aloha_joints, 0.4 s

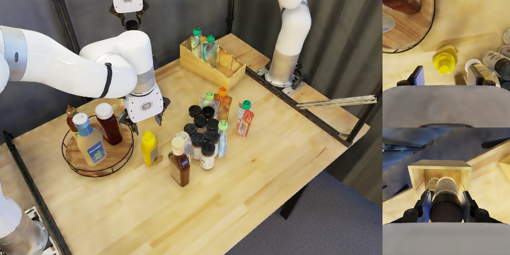R joints 135 -25 -175 101 -3 76 78, 396 -98 248, 0 0 -100, -46 -89 0, 42. L joints -12 -6 11 52 1 56 -80, 4 107 184, 1 0 -100, -17 -99 0, 64. Camera -526 371 890, 49 -40 -78, -63 -77 0
[-0.210, -0.099, 0.198, 0.905, 0.020, 0.981, -1.403, 0.72, 2.348, -0.433, -3.050, 1.758, -0.044, 1.327, 1.357, 0.48]

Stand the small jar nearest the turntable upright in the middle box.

[-0.210, -0.088, 0.200, 0.891, 0.016, 0.957, -1.399, 0.74, 2.349, -0.435, -3.053, 1.710, -0.046, 1.277, 1.358, 0.31]
